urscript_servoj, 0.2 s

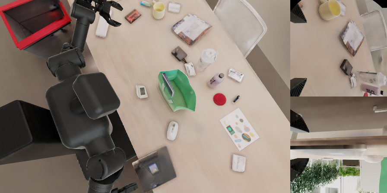R joints 59 -44 31 -78 31 12 -85, -2 -424 12, 98 -11 -19, 19 -2 98, 55. L joints 1 28 51 -102 -17 31 -93, 381 549 218, 72 -39 -58, -50 -87 -3, 108. Camera 160 -222 1215, 11 23 -97, 90 -44 0
servoj([1.0374, -0.7737, 0.5489, -1.3671, 0.5474, 0.2041, -1.4858]) # right
rq_move(125) # right
servoj([0.0225, 0.4853, 0.8971, -1.7818, -0.3040, 0.5463, -1.6191]) # left
rq_move(0) # left

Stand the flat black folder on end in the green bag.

servoj([0.9424, -0.7187, 0.5586, -1.2464, 0.5747, 0.1542, -1.5501]) # right
rq_move(123) # right
